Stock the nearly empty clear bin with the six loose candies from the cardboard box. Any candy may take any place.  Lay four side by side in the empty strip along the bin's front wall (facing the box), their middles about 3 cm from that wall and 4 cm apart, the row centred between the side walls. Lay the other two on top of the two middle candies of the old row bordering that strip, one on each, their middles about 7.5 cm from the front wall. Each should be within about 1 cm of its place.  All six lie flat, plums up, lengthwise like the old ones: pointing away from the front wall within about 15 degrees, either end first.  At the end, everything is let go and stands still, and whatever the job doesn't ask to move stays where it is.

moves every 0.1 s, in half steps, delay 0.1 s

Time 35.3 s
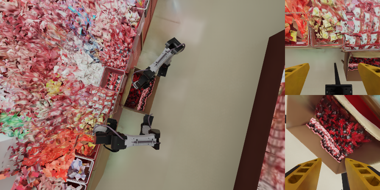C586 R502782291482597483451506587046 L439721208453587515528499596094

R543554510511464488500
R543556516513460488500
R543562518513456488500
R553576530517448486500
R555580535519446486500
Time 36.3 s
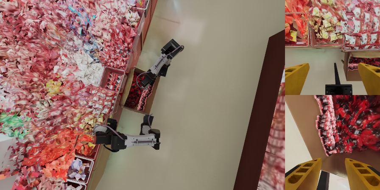C586 R516804301495599491412500547046 L439721208453587515528499596094

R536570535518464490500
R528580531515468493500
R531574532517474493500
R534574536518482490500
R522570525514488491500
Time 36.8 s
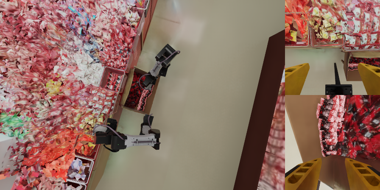C586 R520816304497600495404499529046 L439721208453587515528499596094

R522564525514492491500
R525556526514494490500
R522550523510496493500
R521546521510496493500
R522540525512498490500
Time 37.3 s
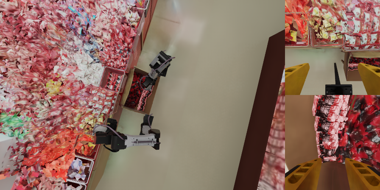C586 R520827304497600496403498525046 L439721208453587515528499596094

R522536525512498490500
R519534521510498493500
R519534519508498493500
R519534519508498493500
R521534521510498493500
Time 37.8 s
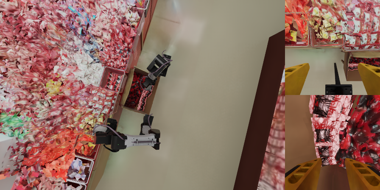C586 R520831305497600496403498524046 L439721208453587515528499596094

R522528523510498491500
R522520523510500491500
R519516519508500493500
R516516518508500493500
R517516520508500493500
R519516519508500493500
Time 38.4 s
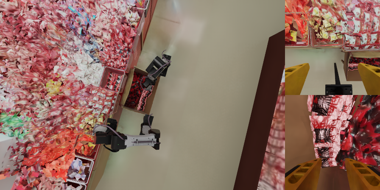C586 R521833305498600497403499524046 L439721208453587515528499596094

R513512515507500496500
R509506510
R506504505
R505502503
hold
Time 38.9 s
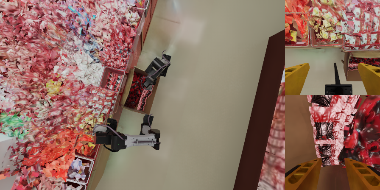C586 R522835307500600500403500524046 L439721208453587515528499596094

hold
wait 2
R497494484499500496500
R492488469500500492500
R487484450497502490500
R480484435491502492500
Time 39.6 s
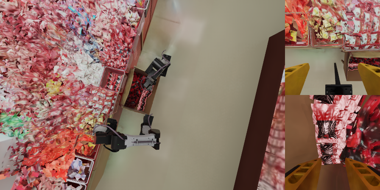C586 R523835307503600503403502523046 L439721208453587515528499596094

R485488446489502493500
R494494452491502492500
R500498458493502490500
R500500458493502490500
R500498465493502492500
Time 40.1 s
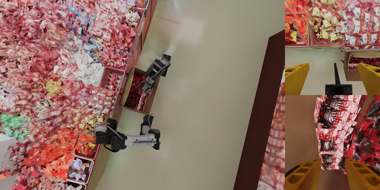C586 R520833298506600501403506523046 L439721208453587515528499596094

R501498468493502492500
R501500470495502491500
R499502469495502491500
R499502469495502491500
R501500468494502494500
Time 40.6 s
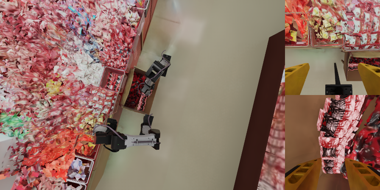C586 R520834295509600500403509523046 L439721208453587515528499596094

R501498475494502494500
R502498480496502495500
R500498485496502495500
R500498485
R500496487
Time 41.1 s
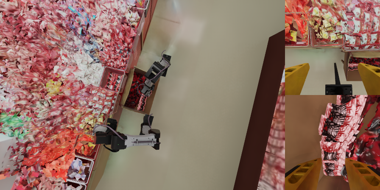C586 R520834292511599499403511524046 L439721208453587515528499596094

R500496485
R498496488
R500498492
hold
hold
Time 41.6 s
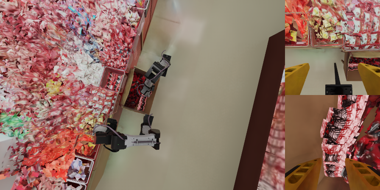C586 R520834291513599497404513524046 L439721208453587515528499596094

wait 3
R503506503
R506510505500504500500
R508510506
R507512504
R508516506
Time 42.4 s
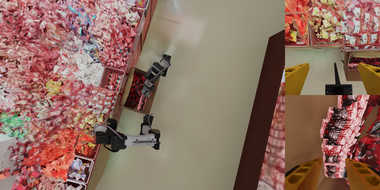C586 R520835291513599497404513525046 L439721208453587515528499596094

R509516508
R509516508
R506516505
R506514505
R506512505
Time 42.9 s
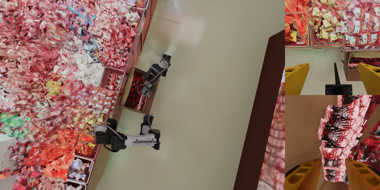C586 R521838291513599498404513526046 L439721208453587515528499596094

R502508501
R502508501
R502508501
R498506501
R496502501
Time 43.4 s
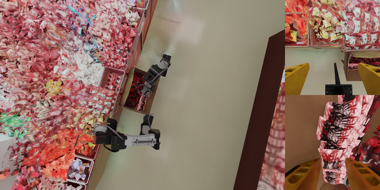C586 R521840292514599498404514526046 L439721208453587515528499596094

R490502503
R485500505
R486500502
R482500503
R476502505
R479502506
R475502508
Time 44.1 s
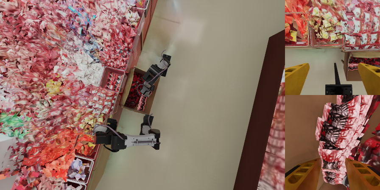C586 R521840291515599497405515527046 L439721208453587515528499596094

R473502508502496506500
R475502508502498506500
R480502508502496506500
R481502508502496506500
R484502509502496506500
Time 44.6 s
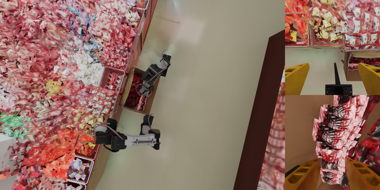C586 R519840292515599497405516527046 L439721208453587515528499596094

R486502509502498506500
R486502509504498505500
R490502507
R491502505
R493502504
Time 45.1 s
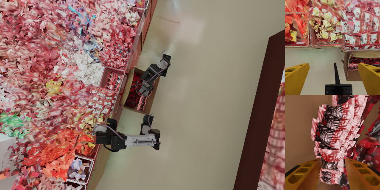C586 R518840292515599497405515526046 L439721208453587515528499596094

R495502504
R497502503
R497502503
R497502503
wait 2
R502498501503500510500
R506494500505500515500
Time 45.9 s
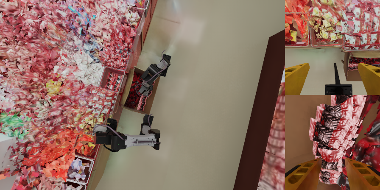C586 R517840292514599497404514525046 L439721208453587515528499596094

R512490498506500521500
R513486500508502525500
R513484500505504517500
R512484498500506508500
R510484493497506503500
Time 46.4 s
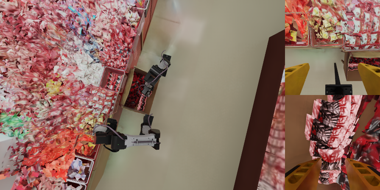C586 R517841293502600503403501524046 L439721208453587515528499596094

R512484486494502500500
R514482483491502499500
R516484483491500497500
R511486482491500497500
R509492487493500498500
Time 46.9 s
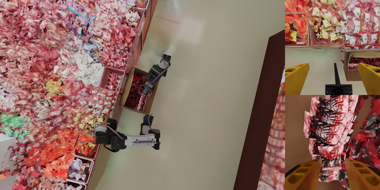C586 R518839294499600504403498526046 L439721208453587515528499596094

R508496493
R507498496
R503500497
hold
hold
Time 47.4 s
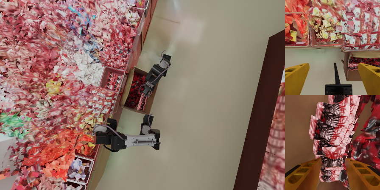C586 R519839293500600501403500526046 L439721208453587515528499596094

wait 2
R495500497500498500500
R490502495500496500500
R490506495
R490510495
R491514499
R494518500
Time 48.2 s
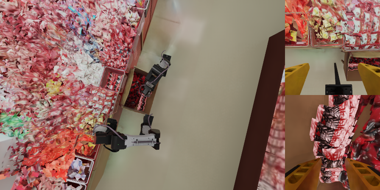C586 R518839292500600500403499526046 L439721208453587515528499596094

R497518503
R500518506505496496500
R500516508505496496500
R500516508505496496500
R501516510505498496500
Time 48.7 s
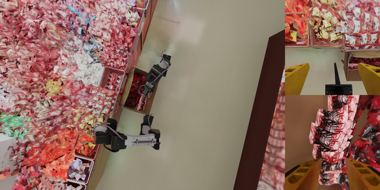C586 R517839290499600499403499525046 L439721208453587515528499596094

R503516510505498496500
R503512510
R500506506
R499502502
hold
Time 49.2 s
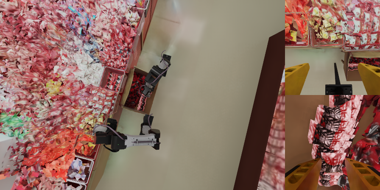C586 R518841291500600501403500524046 L439721208453587515528499596094

hold
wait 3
R501500502500500500495
R500500500500500500495
R501500502500500500495
R501500502500500500495
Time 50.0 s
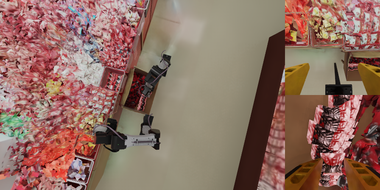C586 R517841291500600501403500524041 L439721208453587515528499596094

R501500502500500500495
R501500502500500500495
R502500501500500500495
R502500501500500500495
R501500502500500500495
